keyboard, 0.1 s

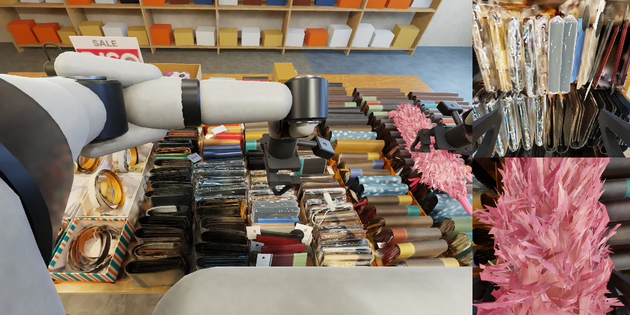R 589 489 500, 2 89 45, 100 1 -6, 89. L 98 432 345, 0 100 0, 7 0 -100, 89. Base. Camera 625, 1 73 68, 100 -1 0

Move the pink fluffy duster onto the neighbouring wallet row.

R> r1 w1 x5 L> x1
